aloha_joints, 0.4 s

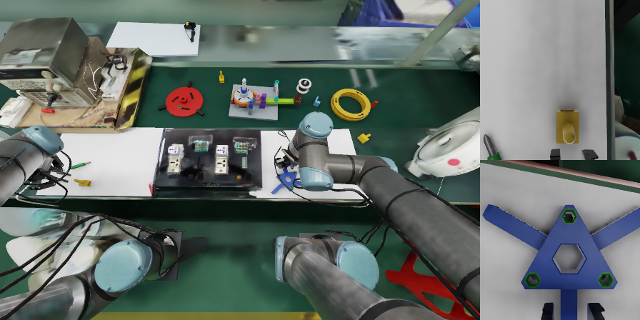R joints 87 -99 141 -133 -90 -14, 333 -195 55, 0 0 -100, -19 98 0, 30. L joints 127 -88 124 -126 -90 -52, 268 670 94, 0 0 -100, -100 2 0, 20. Camera 76 1 753, 38 0 -93, 1 -100 0
[2.209, -1.539, 2.159, -2.191, -1.571, -0.908, 0.23, 1.512, -1.723, 2.460, -2.313, -1.576, -0.252, 0.34]

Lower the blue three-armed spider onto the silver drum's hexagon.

[2.209, -1.539, 2.159, -2.191, -1.571, -0.908, 0.23, 1.512, -1.673, 2.483, -2.384, -1.575, -0.253, 0.34]
